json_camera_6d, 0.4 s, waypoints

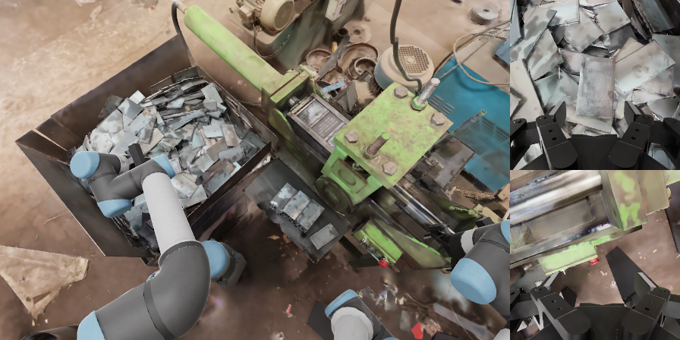R 540 243 814, -1 38 92, 37 86 -35, 85. L -387 -6 1020, 27 3 96, 40 91 -14, 68. Camera 1153, -1 -36 -93
{"right": {"position": [0.540, 0.243, 0.814], "rotation": [0.928, -0.342, 0.149, 0.373, 0.857, -0.354], "gripper": 0.085}, "left": {"position": [-0.387, -0.006, 1.020], "rotation": [0.878, -0.421, -0.229, 0.398, 0.907, -0.139], "gripper": 0.068}}

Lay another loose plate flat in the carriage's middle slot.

{"right": {"position": [0.540, 0.243, 0.814], "rotation": [0.928, -0.342, 0.150, 0.373, 0.857, -0.354], "gripper": 0.085}, "left": {"position": [-0.373, -0.002, 1.083], "rotation": [0.895, -0.323, -0.308, 0.313, 0.946, -0.084], "gripper": 0.068}}
